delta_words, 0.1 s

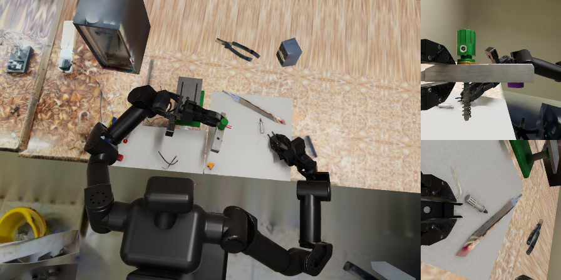R 295 1417 414, -44 57 70, 85 1 52, 28. L 44 1251 439, 95 20 -25, -24 96 -16, 26. Camera 1445, 0 96 28, 100 0 0

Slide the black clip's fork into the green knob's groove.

R left 1 up 18 away 1 tipaway 0 close 28 L right 0 close 26
